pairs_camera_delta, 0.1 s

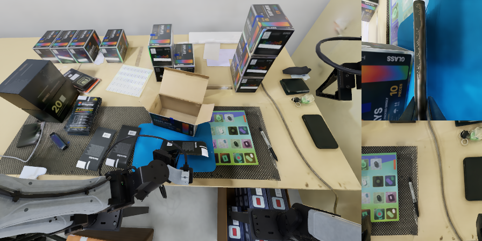R 369 -66 327, 5 6 100, 100 1 -5, 98. L -14 118 526, 53 -34 78, 1 92 39, 10. Camera 563, -3 -51 -86

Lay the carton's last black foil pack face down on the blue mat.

R: position x=+0 y=+0 z=+0 rotation rx=-0.1 ry=-0.1 rz=+0.0 grip=+1 | L: position x=-5 y=+2 z=+5 rotation rx=-0.1 ry=-1.1 rz=-0.5 grip=-6
